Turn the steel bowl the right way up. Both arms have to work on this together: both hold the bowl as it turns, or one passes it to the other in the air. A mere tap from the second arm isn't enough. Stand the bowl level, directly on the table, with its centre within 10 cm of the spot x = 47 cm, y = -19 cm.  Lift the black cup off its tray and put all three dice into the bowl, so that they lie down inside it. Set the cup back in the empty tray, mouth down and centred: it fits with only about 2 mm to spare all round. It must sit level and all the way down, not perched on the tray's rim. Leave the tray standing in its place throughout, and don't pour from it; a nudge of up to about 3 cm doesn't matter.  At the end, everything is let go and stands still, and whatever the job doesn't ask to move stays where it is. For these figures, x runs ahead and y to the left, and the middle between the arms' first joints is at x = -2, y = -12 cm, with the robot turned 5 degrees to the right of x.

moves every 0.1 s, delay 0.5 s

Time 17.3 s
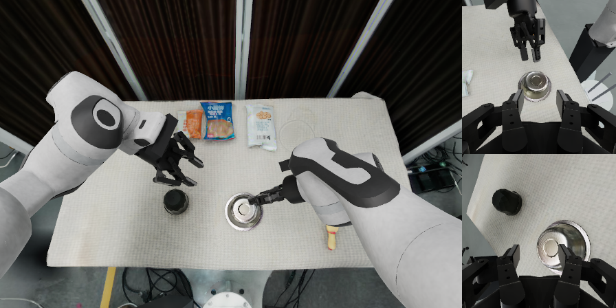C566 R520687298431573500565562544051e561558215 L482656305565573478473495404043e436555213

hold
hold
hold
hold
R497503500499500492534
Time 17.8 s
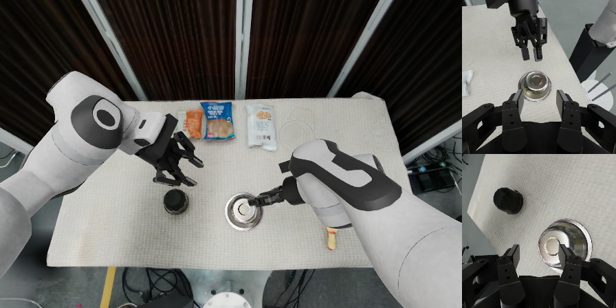C566 R520687297431573500565562544051e561558214 L481656305565573478473495404043e436555213

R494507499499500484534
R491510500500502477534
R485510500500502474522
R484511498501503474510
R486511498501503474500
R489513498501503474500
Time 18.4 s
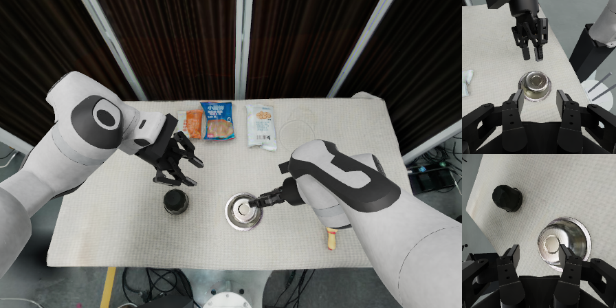C566 R521688296434575498566560545057e561558214 L481656305565573478473495404043e436555213

R490514498501503474500
R490517499501503475500
R488520500501503475500
R489525502501503482500
R489529505501503488500
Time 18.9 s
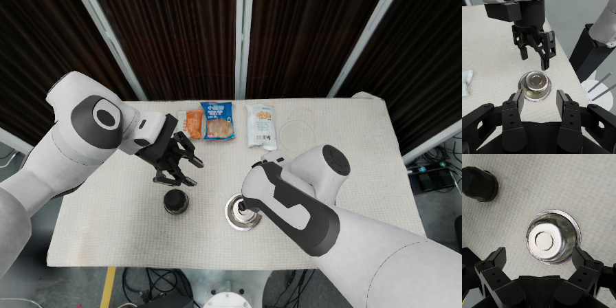C566 R517692296462593497582535545085e557557211 L481656305565573478473495404043e436555213

R491530508500503493500
R493528511500503495500
R493525512500503497500
R493520512500502498500
R493519511
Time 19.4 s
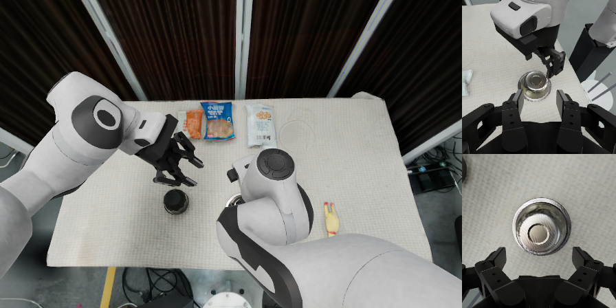C566 R514695293493600499589507545085e555558211 L481657305565573478473495404043e437555214

R493519510
R493520510
R493519510
R493517509
R493515509
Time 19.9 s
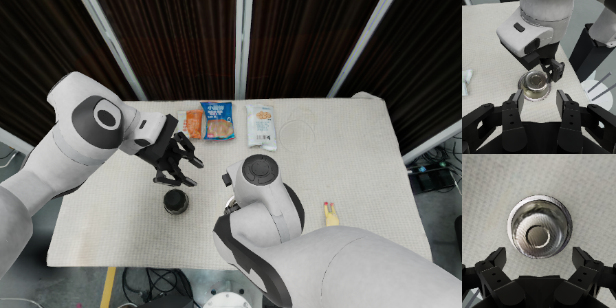C566 R514700293499600499589502545085e552559216 L481657305565573478473495404043e437555214

R493513510
R493512510
R493511510
R493511508
R495510505
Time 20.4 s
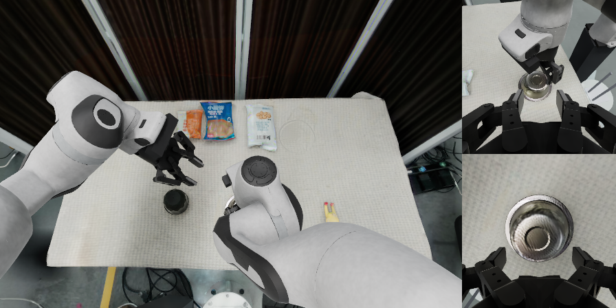C566 R514703293499600499589501545085e551560218 L481657305565573478473495404043e437555214

R497507502
R499503500
hold
R501496499
R501495499
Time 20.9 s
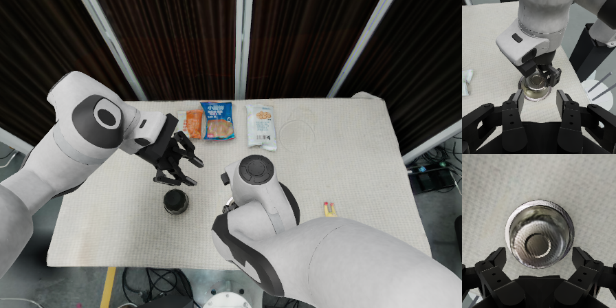C566 R513705295499600499590501543085e550561220 L481657305565573478473495404043e437555214

R501495498
R501496498
R501496498
R501496498
R502496498
R502496498
R502497497
R503499496
R503500496
R503501496
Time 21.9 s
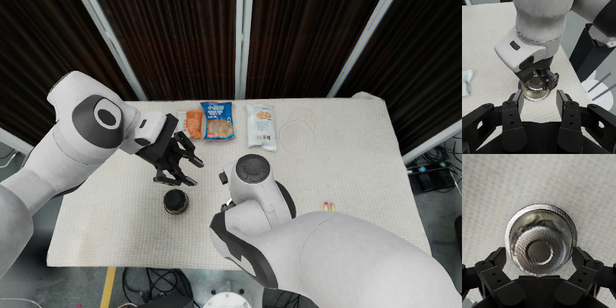C566 R512707296499600499590501543085e549563222 L482657305565573478473495404043e437555214

R502501497
hold
hold
hold
hold
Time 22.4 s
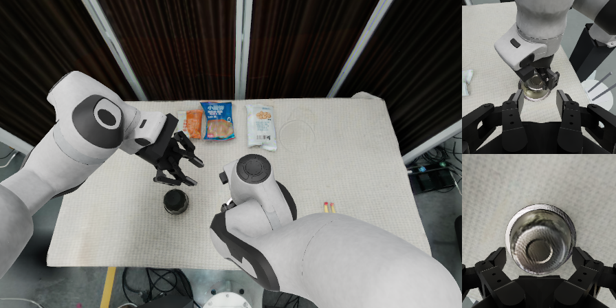C566 R512706296499600500590501543085e549562222 L482657305565573478473495404043e437555214

R499502501
R499505501
R499507501
R499508501
R499509502
R499510502
R499510503
R499511503
R498512504
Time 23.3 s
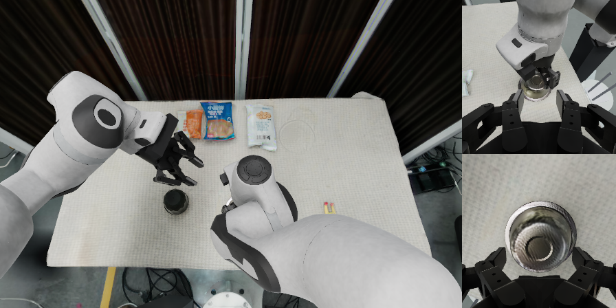C566 R512706295499600499590501543085e549562221 L482657305565573478472495404043e437555214

R498513504
R498514505
R498515505
R497516506
R497517506
R497517506
R497517506
R497515506
R497514507
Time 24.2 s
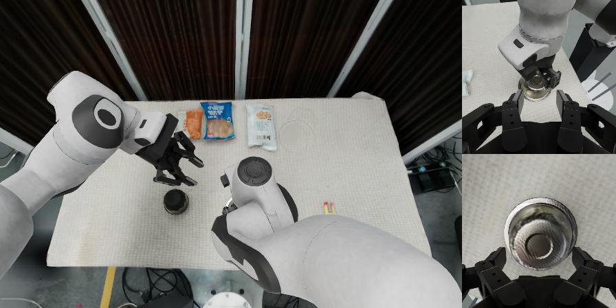C566 R513707294500600498590501543085e549562222 L482657305565573478472495404043e437555214

R497513507
R497512507
R497512507
R497511506
R498509505
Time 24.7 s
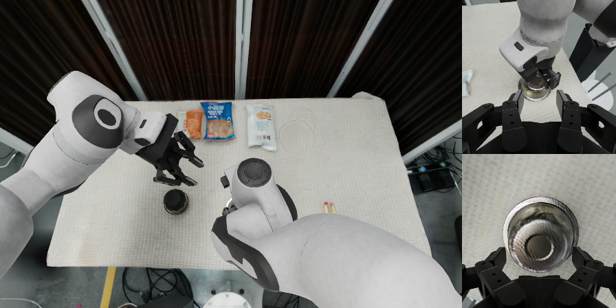C566 R513708293500600498590501543085e549563223 L482657305565573478472495404043e437555214

R498505505
R498501505
R498500503
hold
hold
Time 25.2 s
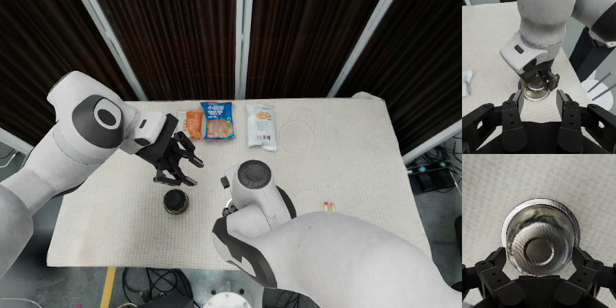C566 R513711294499600499590501543085e548564224 L482657305565573478472495404043e437555214

hold
hold
hold
R501500499500501500466
R501500499500501500466
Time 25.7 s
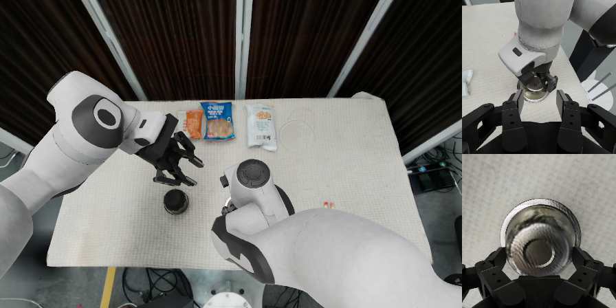C566 R512712295499600499590501543085e547564226 L481657305565573478472495404043e437555214

R501500499500500500466
R501499498499500500468
R501499498499500500468
R501499498499500500468
R501499498
R501499498
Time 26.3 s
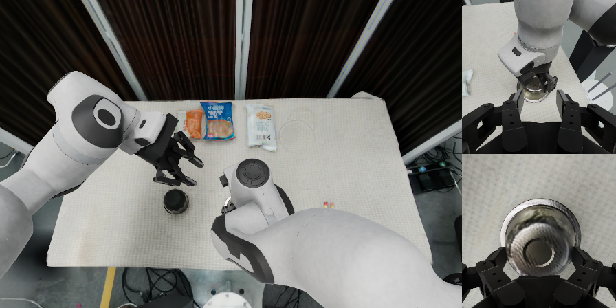C566 R512711296499600500590501543083e547564226 L481657305565573478472495404043e437555214

R501499498
R501499498
R501499498
R501499498
R501499498
R501499498
R501499498
R501499498
R501499498
